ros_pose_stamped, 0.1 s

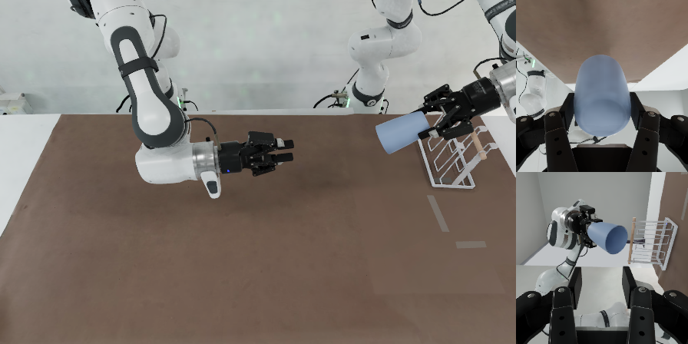R 545 38 291, -9 99 6, -1 6 -100, 44. L 492 349 319, 2 -79 -61, 100 1 2, 65. Camera 1051 -49 891, -59 2 -80, 2 100 1
right_pose: {position: {x: 0.5450, y: 0.0385, z: 0.2905}, orientation: {x: -0.684, y: -0.030, z: 0.037, w: 0.728}}
right_gripper: {position: 0.0436}
left_pose: {position: {x: 0.4921, y: 0.3486, z: 0.3186}, orientation: {x: 0.634, y: 0.635, z: -0.303, w: 0.321}}
left_gripper: {position: 0.0646}

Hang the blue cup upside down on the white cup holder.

right_pose: {position: {x: 0.5366, y: 0.0357, z: 0.2950}, orientation: {x: -0.684, y: -0.038, z: 0.041, w: 0.728}}
right_gripper: {position: 0.0437}
left_pose: {position: {x: 0.4746, y: 0.3941, z: 0.3179}, orientation: {x: 0.665, y: 0.671, z: -0.223, w: 0.242}}
left_gripper: {position: 0.0243}
